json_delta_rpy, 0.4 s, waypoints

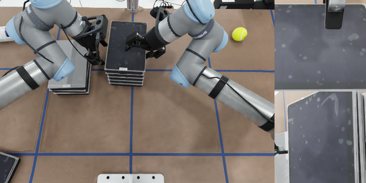R 584 -20 180, 4 58 -82, -7 -81 -58, 88. L 596 104 152, -4 -40 -92, -100 7 1, 88. Camera 195 -15 793, 35 -2 -94, -1 -100 2

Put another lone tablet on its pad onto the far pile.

{"right": {"position": {"x": 7.0, "y": 7.9, "z": -15.5}, "rotation": {"roll": 0.5, "pitch": -0.2, "yaw": 0.7}}, "left": {"position": {"x": 6.4, "y": -3.8, "z": -15.3}, "rotation": {"roll": -0.6, "pitch": -0.2, "yaw": -0.4}}}
